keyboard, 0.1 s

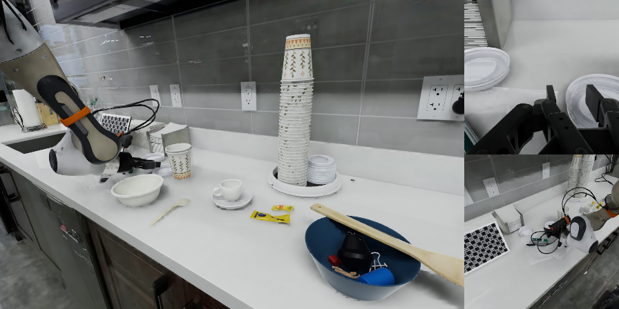R -333 326 893, 55 35 76, 81 0 -58, 37. Camera 361, -2 33 94, 100 6 0

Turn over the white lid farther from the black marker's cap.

> d1 f2 w1 x1
